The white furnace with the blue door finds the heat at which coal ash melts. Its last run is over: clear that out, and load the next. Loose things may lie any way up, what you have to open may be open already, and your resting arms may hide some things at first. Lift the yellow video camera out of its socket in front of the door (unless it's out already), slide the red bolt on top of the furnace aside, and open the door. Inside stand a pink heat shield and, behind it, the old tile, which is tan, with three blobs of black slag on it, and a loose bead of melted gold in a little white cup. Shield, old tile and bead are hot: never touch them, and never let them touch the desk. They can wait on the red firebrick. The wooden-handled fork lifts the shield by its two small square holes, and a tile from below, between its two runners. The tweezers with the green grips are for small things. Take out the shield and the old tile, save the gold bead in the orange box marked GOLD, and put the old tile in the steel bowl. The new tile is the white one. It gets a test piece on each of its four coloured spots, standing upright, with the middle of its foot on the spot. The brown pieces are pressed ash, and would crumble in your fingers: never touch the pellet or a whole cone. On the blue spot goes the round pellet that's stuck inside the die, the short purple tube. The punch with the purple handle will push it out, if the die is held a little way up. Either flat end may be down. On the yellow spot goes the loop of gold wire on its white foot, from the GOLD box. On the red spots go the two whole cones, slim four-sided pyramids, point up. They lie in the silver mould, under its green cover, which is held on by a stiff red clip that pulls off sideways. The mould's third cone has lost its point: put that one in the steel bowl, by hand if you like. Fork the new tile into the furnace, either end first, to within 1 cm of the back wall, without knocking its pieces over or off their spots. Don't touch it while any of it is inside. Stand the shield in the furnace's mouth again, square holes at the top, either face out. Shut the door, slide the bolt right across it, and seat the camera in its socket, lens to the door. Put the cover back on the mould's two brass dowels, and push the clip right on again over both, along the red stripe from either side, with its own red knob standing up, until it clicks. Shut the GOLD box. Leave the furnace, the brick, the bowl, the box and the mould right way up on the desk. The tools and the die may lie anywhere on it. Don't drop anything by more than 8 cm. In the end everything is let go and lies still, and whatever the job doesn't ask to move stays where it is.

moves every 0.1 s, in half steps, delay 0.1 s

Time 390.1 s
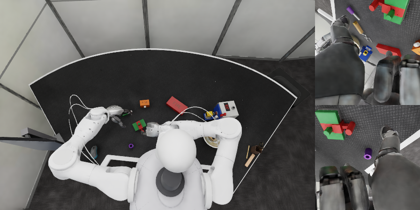C567 R488785317489594531595519475094e593714300 L444782336543585470533516593093e390709260

hold
hold
hold
hold
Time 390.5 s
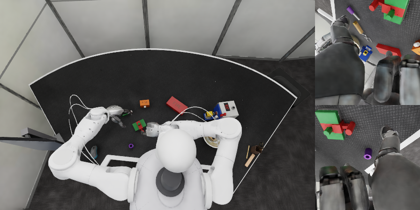C567 R488785317489594531595519475094e593714300 L444782336543585470533516593093e390709260

hold
hold
hold
hold
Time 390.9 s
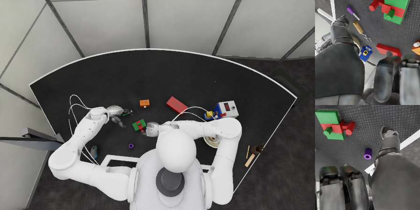C567 R488785317489594531595519475094e593714300 L444782336543585470533516593093e390709260

done
